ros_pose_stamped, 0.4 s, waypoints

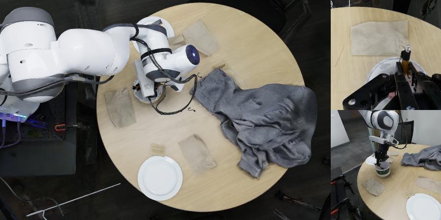R 459 34 116, -56 -13 -82, -23 97 0, 14. Camera 552 -211 1381, 0 12 -99, 100 -4 0
pose: {position: {x: 0.4588, y: 0.0336, z: 0.1156}, orientation: {x: 0.110, y: -0.947, z: 0.033, w: 0.299}}
gripper: {position: 0.0141}

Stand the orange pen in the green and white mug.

pose: {position: {x: 0.4609, y: 0.0316, z: 0.1145}, orientation: {x: 0.112, y: -0.946, z: 0.035, w: 0.302}}
gripper: {position: 0.0001}
